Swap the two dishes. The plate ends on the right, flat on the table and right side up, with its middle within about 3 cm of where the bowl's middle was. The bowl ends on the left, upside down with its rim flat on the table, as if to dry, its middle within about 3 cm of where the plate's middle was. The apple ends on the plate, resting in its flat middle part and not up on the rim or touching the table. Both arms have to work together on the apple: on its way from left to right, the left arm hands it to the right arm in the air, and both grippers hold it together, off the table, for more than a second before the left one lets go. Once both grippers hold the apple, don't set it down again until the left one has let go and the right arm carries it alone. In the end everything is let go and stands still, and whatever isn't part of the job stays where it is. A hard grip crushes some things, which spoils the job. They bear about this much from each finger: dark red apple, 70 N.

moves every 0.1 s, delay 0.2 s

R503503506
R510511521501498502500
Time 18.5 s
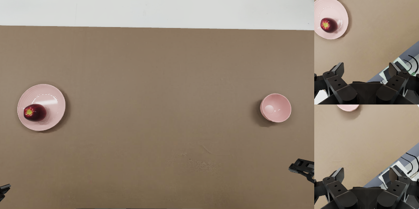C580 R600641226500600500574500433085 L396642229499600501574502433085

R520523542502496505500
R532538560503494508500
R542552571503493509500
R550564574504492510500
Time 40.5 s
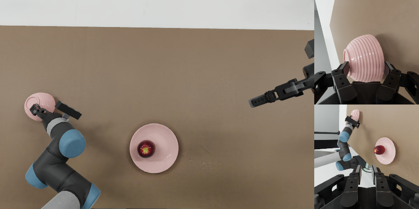C580 R561623275423557473554582519021 L389702281433560544550580467065

L500503500
L500507500
L500509499
L500510499500500501490
L500508499
L500507499
L500504499
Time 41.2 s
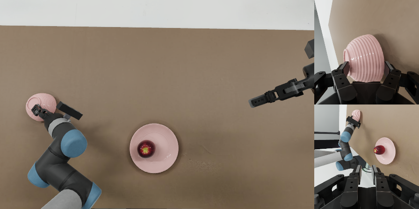C580 R561623275423557473554582519021 L389705281433559544549580467065

L501504499
L501503500500500500520
L501502500500500500520
L500501500500500500520
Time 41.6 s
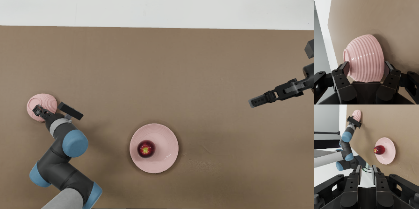C580 R561623275423557473554582519021 L389707281433559544549581467065

L501500500500500500513
hold
hold
L509492495
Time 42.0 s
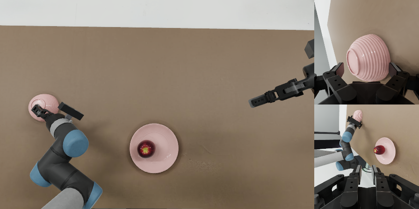C580 R561623275423557473554582519021 L389707281433559544549581467085

L518485490
L531475483496504497500
L537471481492507495500
L542467480488511492500
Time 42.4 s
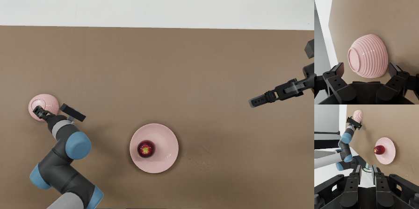C580 R561623275423557473554582519021 L393704278433559544549581466085

L543467482488512491500
L545467484487513490500
L546466486487513490500
L547466489486514491500
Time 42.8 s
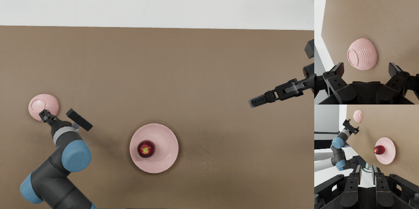C580 R561623275423557473554582519021 L407693271444571543550570449085

L547466490486514491500
L539472493489511492500
L531477495492508493500
L517487498496504497500
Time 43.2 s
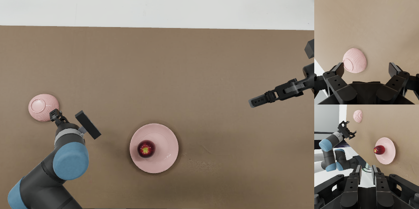C580 R561623275423557473554582519021 L424681267460584537547554430085

L508493500
L502498500
L501498501
L502498500
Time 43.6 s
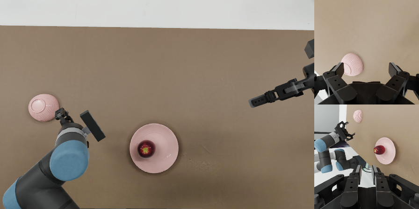C580 R561623275423557473554582519021 L429677266465587534545548425085

L501498500
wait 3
L509503499498502498500
L532511495494506495500
L564521487488511491500
L591528477483516488500
L606531467479520487500
